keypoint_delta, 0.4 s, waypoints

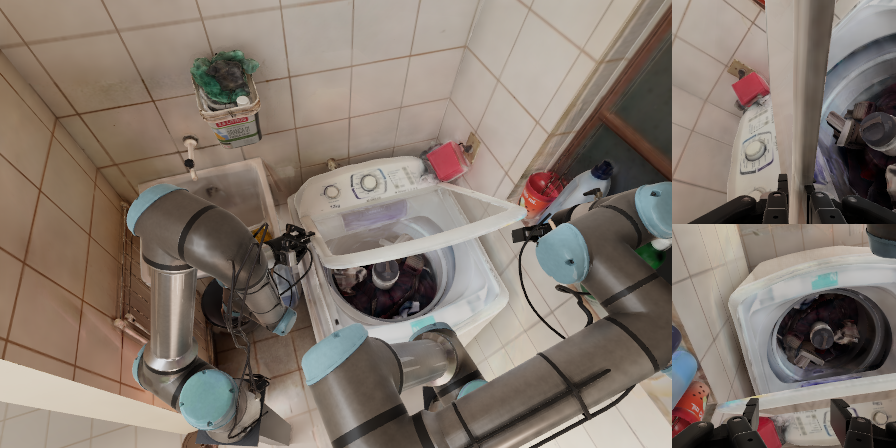R 426 652 412, -5 90 43, -99 -1 -11, 62. L -83 947 596, 66 42 62, 7 79 -60, 14. Camera 1737, 0 83 56, 100 0 0

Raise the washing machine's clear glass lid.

R499500501507500498498500498 L507532474495492513497480511
